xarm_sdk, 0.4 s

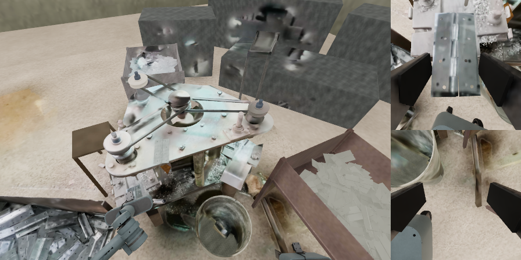R 436 -399 552, 34 1 -94, 3 -100 0, 88. L 598 258 705, 47 18 -87, 39 -92 2, 63. Base. Camera 302 -2 1512, 66 0 -75, 0 -100 0
right.set_servo_cartesian([436.3, -398.9, 551.7, -179.8, -19.9, 1.6])
right.set_gripper_position(846)
left.set_servo_cartesian([598.4, 258.2, 704.9, 178.6, -30.0, 23.9])
left.set_gripper_position(609)
base.move(0.0, 0.0, 0.0)

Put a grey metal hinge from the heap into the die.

right.set_servo_cartesian([436.2, -399.0, 551.7, -179.7, -19.9, 1.6])
left.set_servo_cartesian([623.9, 264.6, 686.2, 178.4, -24.9, 24.0])
left.set_gripper_position(213)
